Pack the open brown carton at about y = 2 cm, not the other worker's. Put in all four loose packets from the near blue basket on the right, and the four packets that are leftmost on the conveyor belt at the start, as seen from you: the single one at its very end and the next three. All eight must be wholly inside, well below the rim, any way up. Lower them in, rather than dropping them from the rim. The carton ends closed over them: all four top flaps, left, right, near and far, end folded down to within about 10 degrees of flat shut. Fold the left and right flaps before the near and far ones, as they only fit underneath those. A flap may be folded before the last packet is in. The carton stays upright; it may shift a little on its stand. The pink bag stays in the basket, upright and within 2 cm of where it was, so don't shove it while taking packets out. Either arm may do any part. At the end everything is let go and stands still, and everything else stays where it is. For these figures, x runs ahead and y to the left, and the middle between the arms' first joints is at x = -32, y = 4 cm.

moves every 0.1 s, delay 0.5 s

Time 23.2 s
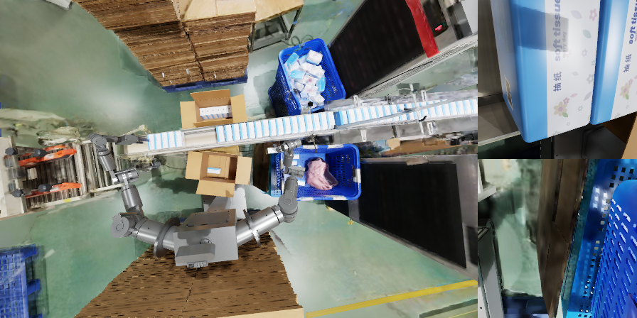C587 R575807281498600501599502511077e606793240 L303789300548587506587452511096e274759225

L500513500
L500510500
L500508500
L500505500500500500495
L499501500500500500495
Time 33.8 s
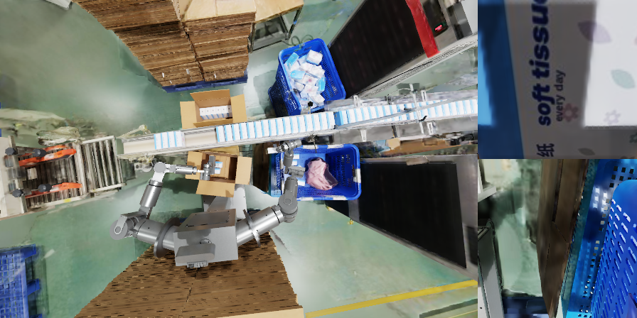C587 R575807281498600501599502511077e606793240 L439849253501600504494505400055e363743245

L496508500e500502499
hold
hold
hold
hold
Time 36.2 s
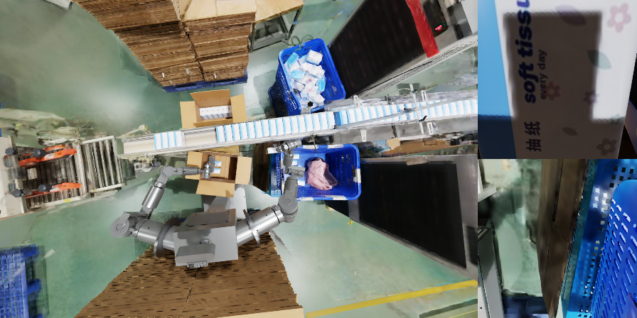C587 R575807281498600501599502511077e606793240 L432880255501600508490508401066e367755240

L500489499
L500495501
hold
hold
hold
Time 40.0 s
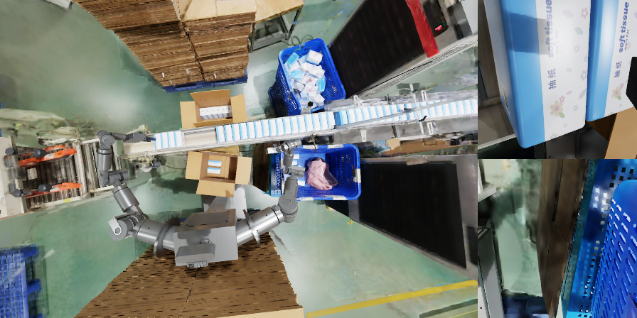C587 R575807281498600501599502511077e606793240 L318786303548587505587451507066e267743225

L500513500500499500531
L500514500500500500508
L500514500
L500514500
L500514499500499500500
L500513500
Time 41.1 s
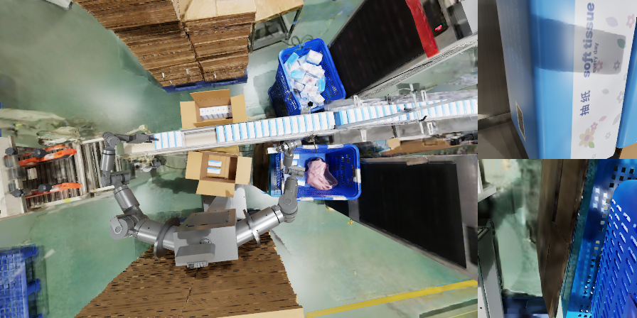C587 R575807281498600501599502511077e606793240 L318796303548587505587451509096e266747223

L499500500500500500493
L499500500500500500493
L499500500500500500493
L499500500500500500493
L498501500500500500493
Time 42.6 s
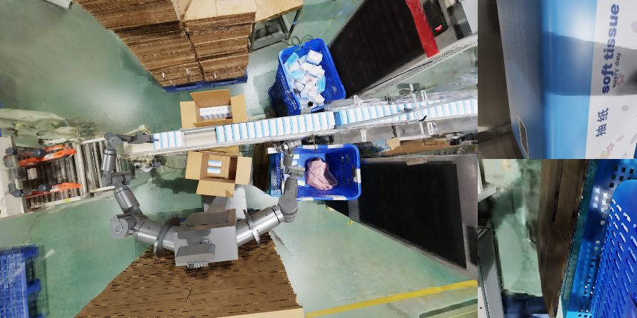C587 R575807281498600501599502511077e606793240 L317799303549587505587451509075e266748222

L494501499500500500493
L493495499500500501507
L496489499500500501508
L501490501500500507500
L505493501499500514500
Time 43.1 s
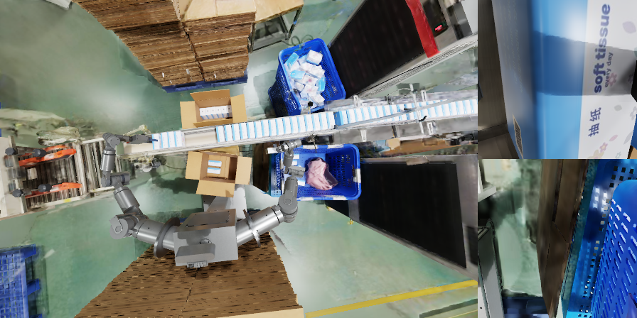C587 R575807281498600501599502511077e606793240 L315799303549587505587451509067e266747222

L508493501498500516500
L508492502498501516500
L508492502499501515500
L509492502499500515500
L508492501498500516500
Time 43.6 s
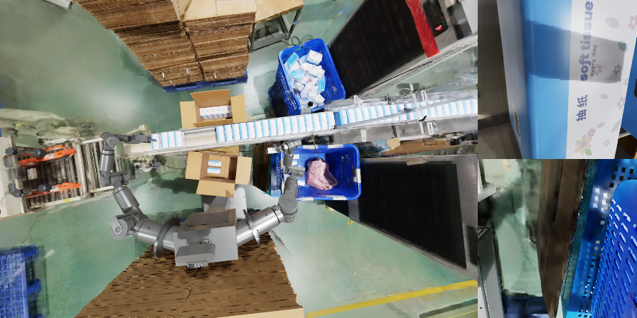C587 R575807281498600501599502511077e606793240 L314795302538592504592462510073e267745224

L509492502499501516500
L506495502500501508500
L503499501
hold
hold
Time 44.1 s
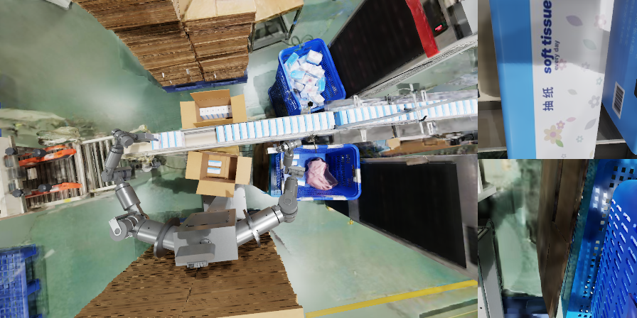C587 R575807281498600501599502511077e606793240 L318791303508600500599492511074e276739233

L497505499
L494510499500501500500
L495508499
L498509499
L499513500
L500514500
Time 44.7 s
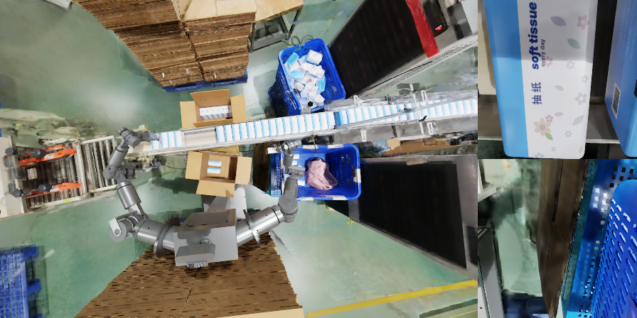C587 R575807281498600501599502511077e606793240 L319791303501600500599499510074e280737237

L500514500
L500514499
L500514499
L499514500
L499508500
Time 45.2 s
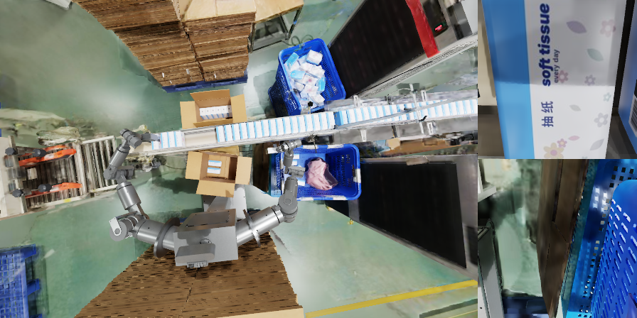C587 R575807281498600501599502511077e606793240 L318797303501600500600499509074e279740235

L500502499500500500474
L500500500500500500474
L500500500500500500491
L500500500500500500491
L500500500500500500491
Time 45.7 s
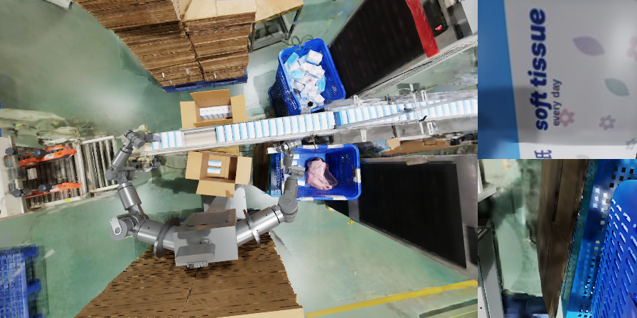C587 R575807281498600501599502511077e606793240 L317803303501600500600499509074e279742234

L500494499
L500488499
L500486499
L501486499
L501486499
L500486499
L500487499
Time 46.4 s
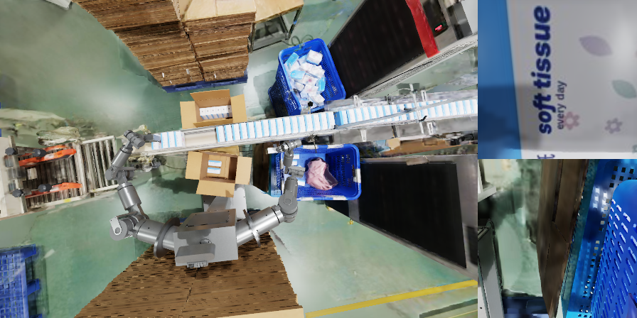C587 R575807281498600501599502511077e606793240 L317801302500600500600500509056e279742234

L501487499
L501491499
L501491499
L500487499
L500486499
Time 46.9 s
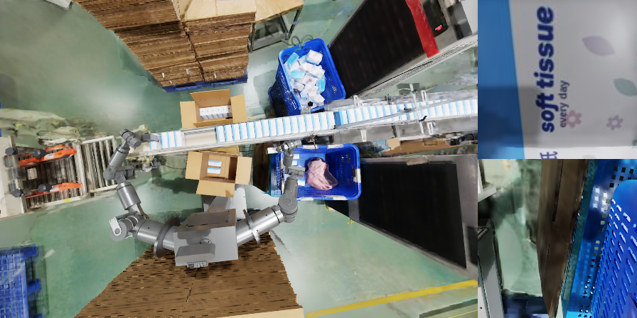C587 R575807281498600501599502511077e606793240 L317794302500600501600500510055e278739235

L501486499
L501486499
L500486499
L500486499
L501486499
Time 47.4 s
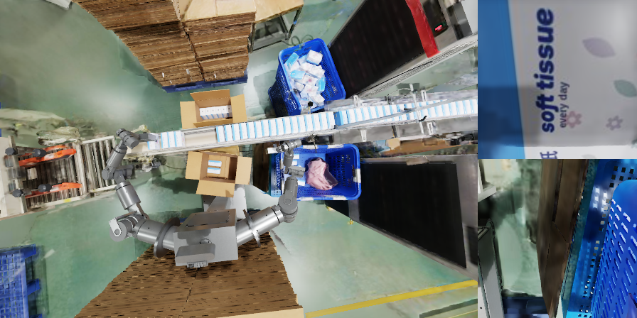C587 R575807281498600501599502511077e606793240 L317787301500600500600500509055e278736236

L501491499
L500497500
hold
hold
hold
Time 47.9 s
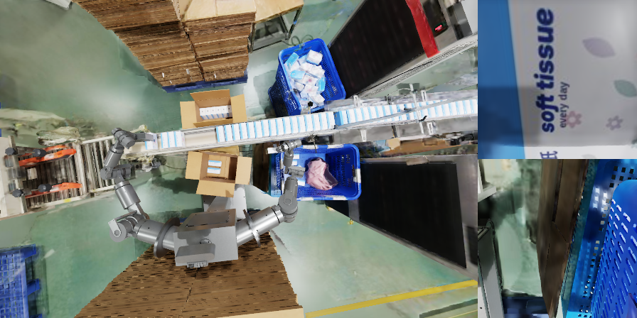C587 R575807281498600501599502511077e606793240 L318780300500600500600500509055e279733237

L512499501500504500490e506498504
L545497502500516499490e521494514
L586495498501530498490e539489523
L618493487502541497490e555485528
L637493469501550497490e569481529
L642495447500554498490e580477525
L635498427500555499490e584476517
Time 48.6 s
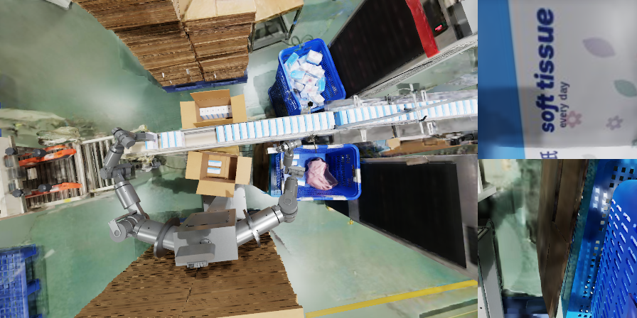C587 R575807281498600501599502511077e606793240 L327779301501600500600499498055e286730240

L617503414499554500490e584476508
L593507410498549501490e578478500
L567509416498541502490e567482494
L543508433498531502490e551487492
L522505460499517502490e529492494
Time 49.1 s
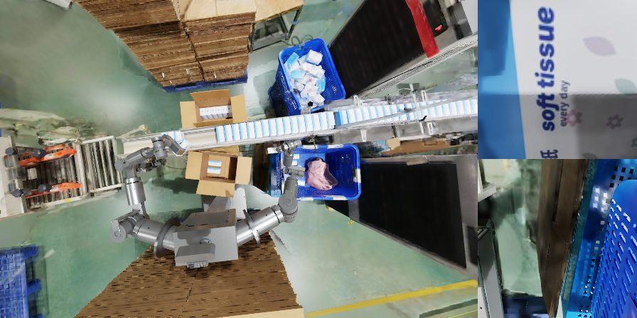C587 R575807281498600501599502511077e606793240 L399776277506600497555494417055e320721252

L507502486500506501490e511497497
L501501498
hold
hold
hold
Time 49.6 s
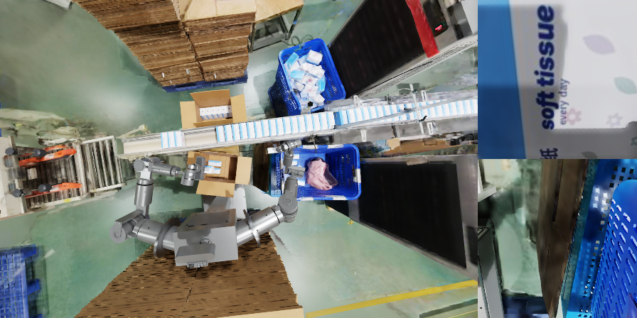C587 R575807281498600501599502511077e606793240 L432780238499600491491491401055e352712251

L503516503500499500490e501509500
L508557510499497499490e503532500
L508604512499496499490e503557498
L500634504e504573493
L490639491500501502490e504575486
L484618480500504502490e503564483
L486574480499504502490e500540487
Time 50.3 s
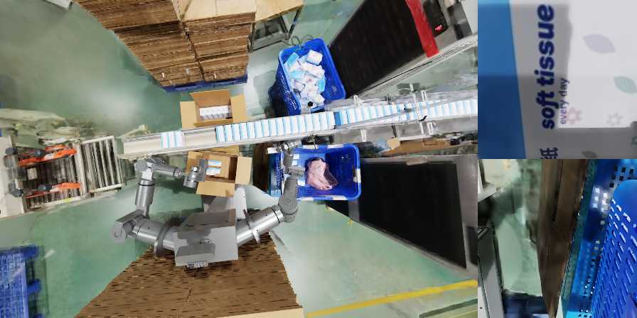C587 R575807281498600501599502511077e606793240 L435791240501600491492491401055e354720250

L492528491e501515495
L499505498
hold
hold
hold
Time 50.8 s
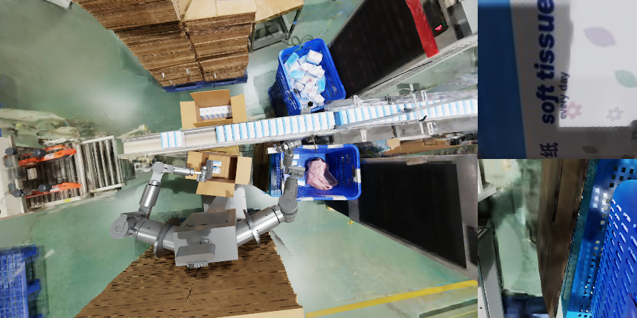C587 R575807281498600501599502511077e606793240 L431853237499600491490491401055e356749246

L500506500
L500512499
L500513499
L500513499
L499513499
L499508499
L500502500500500500514
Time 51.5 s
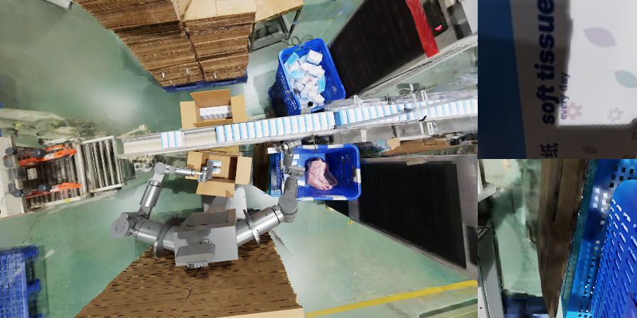C587 R575807281498600501599502511077e606793240 L431857236499600491490491401055e356753244

L500501500500500500510
hold
hold
hold
hold
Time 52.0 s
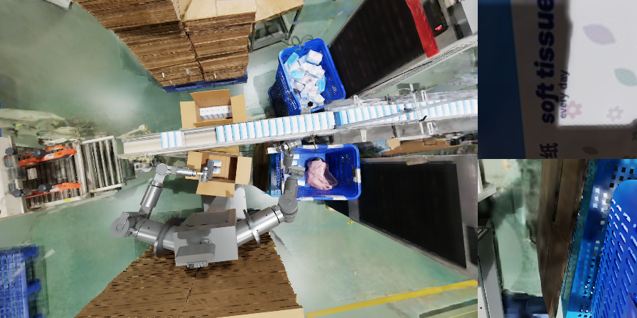C587 R575807281498600501599502511077e606793240 L431862236499600491490491401064e357756243

L500494501
L500488501
L500486502
L500486502
L501486501
L501486502
L500486502
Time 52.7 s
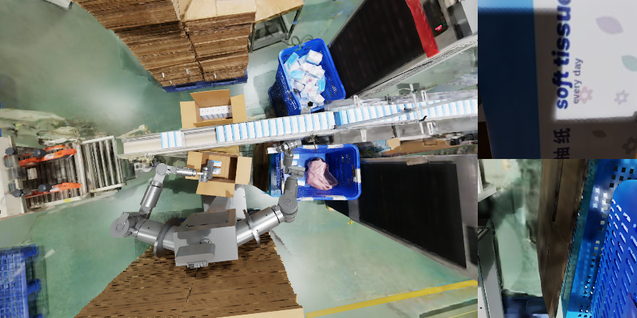C587 R575807281498600501599502511077e606793240 L431860236499600491489491401066e357755243

L500489501
L500495501
hold
hold
hold
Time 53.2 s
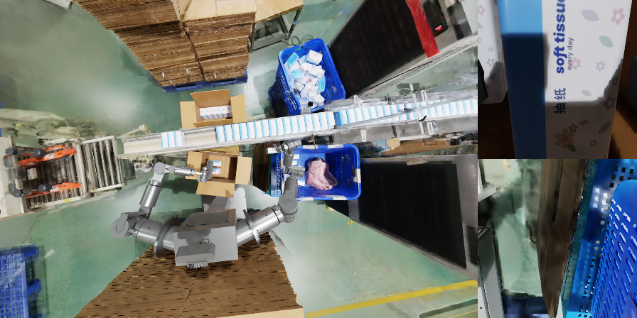C587 R575807281498600501599502511077e606793240 L431852237499600491489491401066e356751245

L503488505e499495502
L508456515502499499500e499484505
L511421523504499499500e497471509
L509401525505499499500e499463509
L505398521505500499500e498462508
L500412514504501499500e499468506
L499445507502501499500e498480503
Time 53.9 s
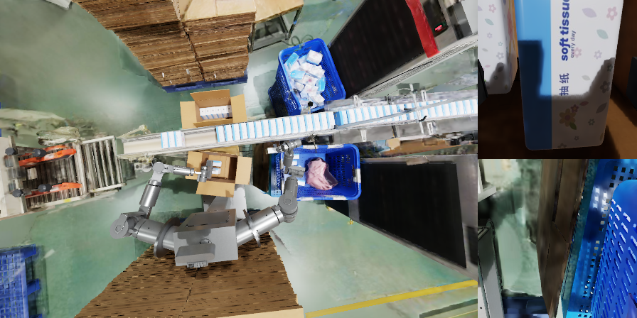C587 R575807281498600501599502511077e606793240 L432842240499600492490492401066e355745247

L500480503e499492501
L500497501
hold
hold
hold
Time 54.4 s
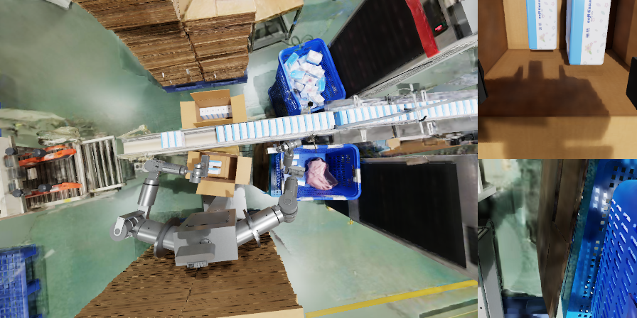C587 R575807281498600501599502511077e606793240 L433796249500600499490499400066e354731250

L500498502500499499500e497501500
L499493509500495497500e492505501
L495488519499489495500e485510502
L490483528498484492500e477514502
L483480536497480490500e471518502
L474479544496476490500e468521500
L463480550494472490500e464523498
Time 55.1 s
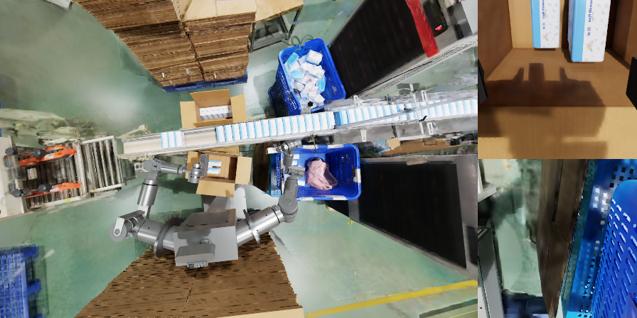C587 R575807281498600501599502511077e606793240 L433793251502600500493500400066e351731251

L450482552493469489500e460526496
L438486552492467490500e457528493
L427492548491465490500e457527490
L419498543490465491500e457527487
L413504535489466492500e459525485
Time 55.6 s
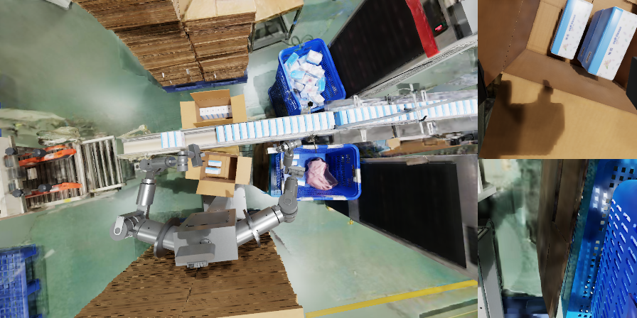C587 R575807281498600501599502511077e606793240 L421782273520598498534491406066e336740250

L412507526488467492500e461524483
L413510518488470493500e464521482
L421512510490473494500e468518482
L431512503491477495500e472516483
L443511499492482495500e479512486
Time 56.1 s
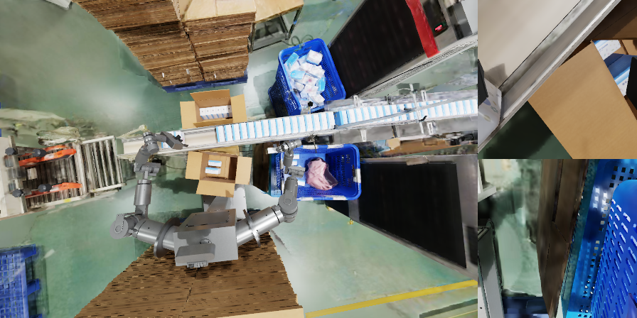C587 R575807281498600501599502511077e606793240 L380778299538592501580467451066e314754245

L459508498494486496500e485509489
L477505498496492498500e491504494
L492502499e497501498
hold
hold
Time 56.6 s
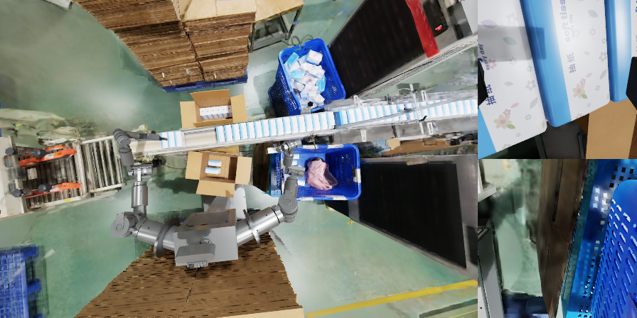C587 R575807281498600501599502511077e606793240 L339784304548588504588452500066e299763237

hold
hold
L500506500500500500531
L500512500500500500531
L500514500500500500508
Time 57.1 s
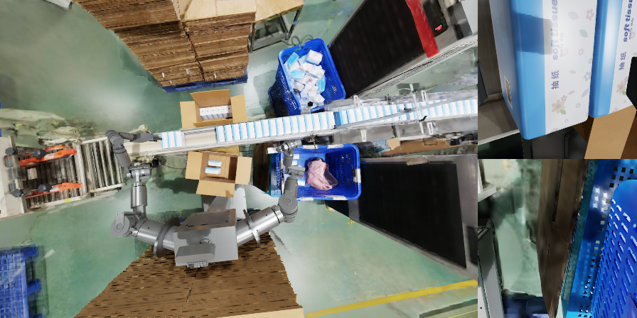C587 R575807281498600501599502511077e606793240 L333785303549587504587451508066e295765235

L500514500
L500514500
L500514500
L500514500
L500512500500501501500
L500509499
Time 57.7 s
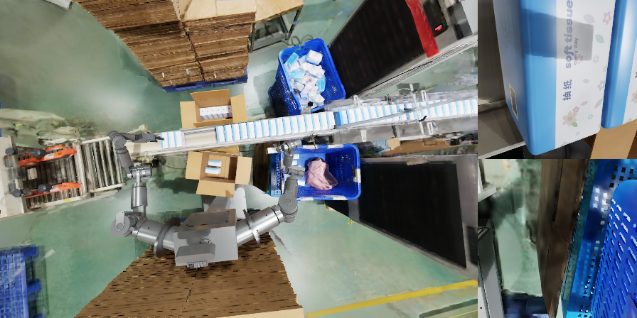C587 R575807281498600501599502511077e606793240 L333791304549587504587451508096e295768233

L500508499
L500504500500500500495
L499501500500500500495
L498500500500500500493
L499500500500500500493
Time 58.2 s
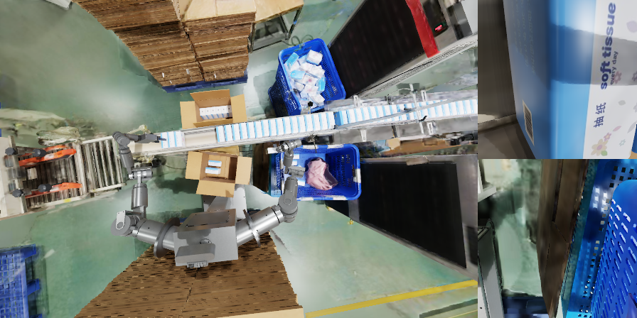C587 R575807281498600501599502511077e606793240 L333798304548588504587452508096e295770231

L499500500500500500493
L498500500500500500493
L498500500500500500493
L498501500500501500493
L498501500500501500493
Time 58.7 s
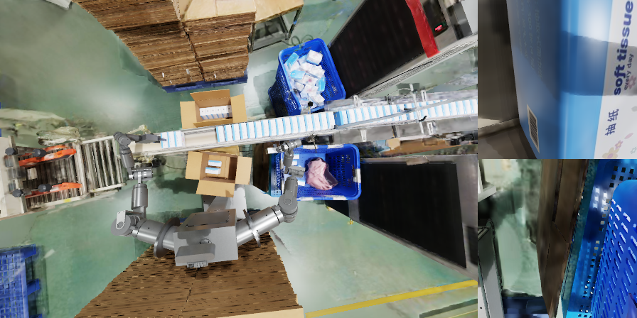C587 R575807281498600501599502511077e606793240 L333799303548588504587452508088e295771231

L498500500500500500493
L497500500500500500493
L496500499500500500493
L495500499500500500493
L495501499500500501493
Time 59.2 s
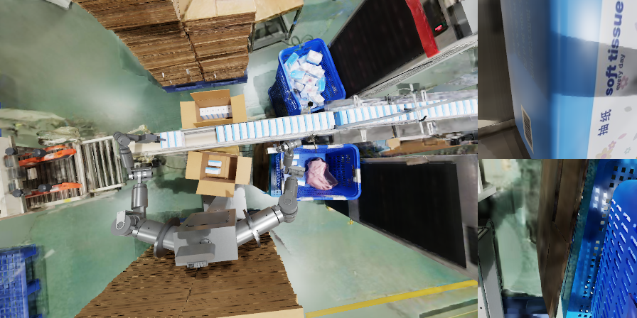C587 R575807281498600501599502511077e606793240 L332798304549587504587451507081e294771231

L496501500500500501493
L495501500500500501493
L495500499500500500495
L494500499500500500493
L495495500500500500506
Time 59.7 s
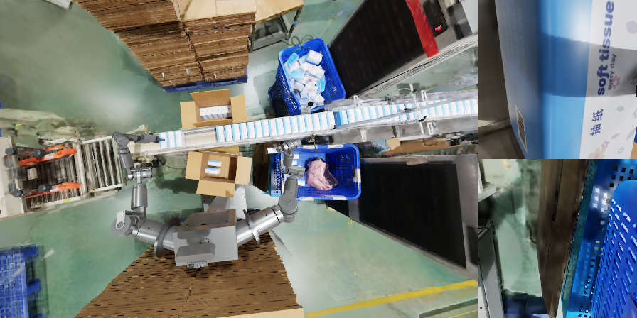C587 R575807281498600501599502511077e606793240 L331798303549587504587451508072e293770231

L496491500500500500508
L501491500500500508500
L505492501499500515500
L508492501499501516500
L509492501499501516500
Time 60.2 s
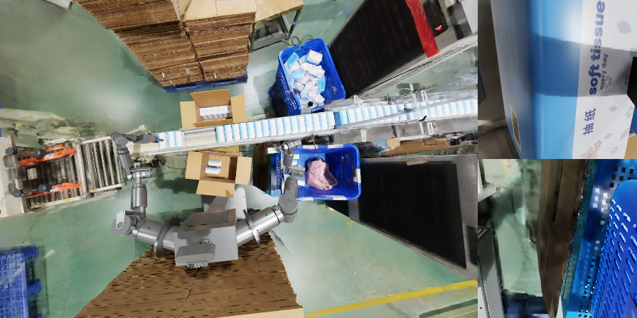C587 R575807281498600501599502511077e606793240 L328797303549587504587451508073e294769232

L508492502499500515500
L508493502499500515500
L508493501499500516500
L508492501499500516500
L505495501499501509500
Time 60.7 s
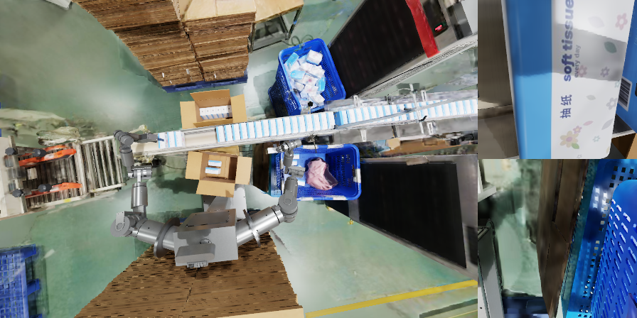C587 R575807281498600501599502511077e606793240 L330793303526597502596474508074e299764236

L502498501
hold
hold
hold
L496505499
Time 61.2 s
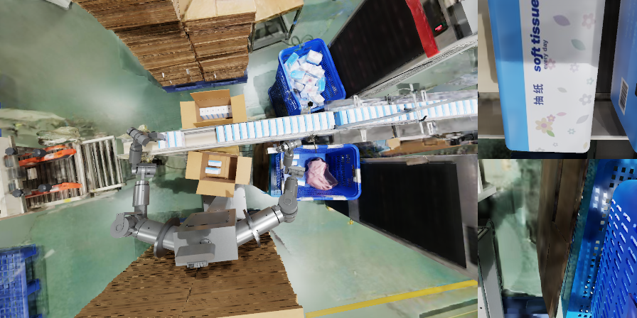C587 R575807281498600501599502511077e606793240 L334790304500600500600500508074e307759242

L493510499
L495508499
L498509499
L500513500
L500514500
L499514499
L500514499
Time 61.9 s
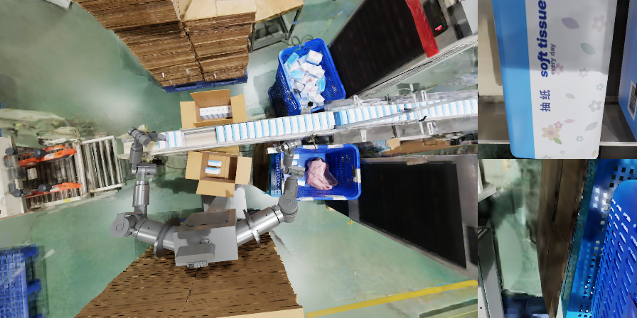C587 R575807281498600501599502511077e606793240 L332792303500600500600500508074e307760241

L500514500
L499514500
L500507499
L500501499500501500473
L500500500500500500473
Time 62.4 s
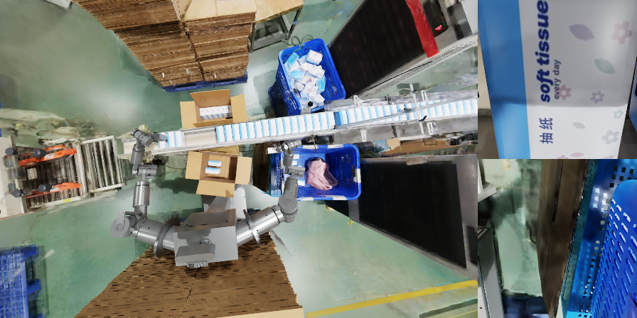C587 R575807281498600501599502511077e606793240 L332799303500600500600500508074e306763240

L500501500500500500491
L500501500500500500491
L500500500500500500491
L500494500
L500488499
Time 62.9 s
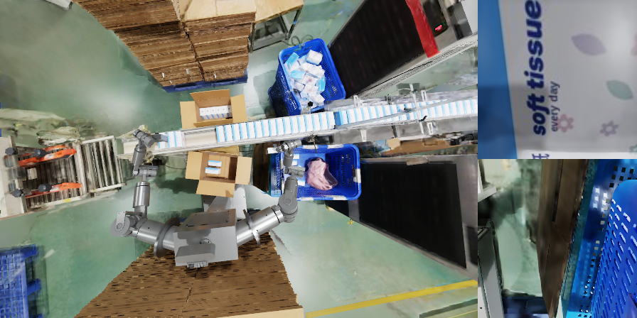C587 R575807281498600501599502511077e606793240 L332803303500600500600500508057e306765239

L500486499
L500487499
L501487499
L501486499
L500486499
L500486499
